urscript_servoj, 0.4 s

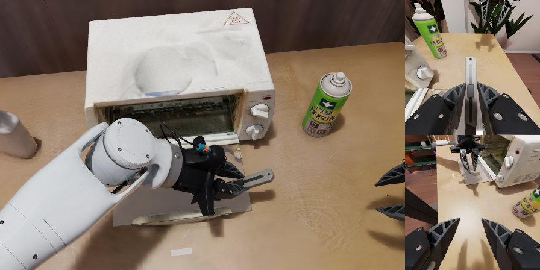R joints -14 -3 -6 -91 45 2 60, 378 -320 141, 20 64 -74, 96 -30 0, 44. L joints 36 -63 -18 -73 -33 17 -49, 451 -80 93, -1 -79 -61, -100 -1 2, 23. Camera 176 18 745, 51 -6 -86, -11 -99 0
servoj([-0.2528, -0.0591, -0.1085, -1.5929, 0.7844, 0.0307, 1.0426]) # right
rq_move(128) # right
servoj([0.6250, -1.1010, -0.3059, -1.2672, -0.5818, 0.2886, -0.8489]) # left
rq_move(189) # left

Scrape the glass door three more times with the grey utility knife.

rq_move(126) # right
servoj([0.6380, -1.0168, -0.3145, -1.2947, -0.5901, 0.2445, -0.8881]) # left
rq_move(255) # left
